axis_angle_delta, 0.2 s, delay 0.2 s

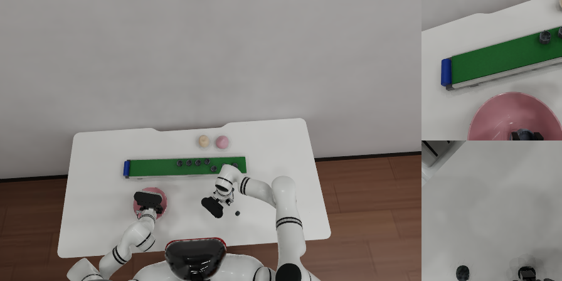R 316 -103 38, -1 0 -100, 71 71 0, 1. L 308 197 112, 48 8 -87, -22 -95 -20, 23. Camera 65 -43 1296, 40 -2 -92, -8 -100 -1

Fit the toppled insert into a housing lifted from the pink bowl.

right position: -0.6 1.9 2.3; rotation: 0.13 0.04 0.99 10.7; gripper: 0.0
left position: -5.6 -7.1 -0.1; rotation: 0.00 0.41 -0.91 30.9; gripper: 1.7
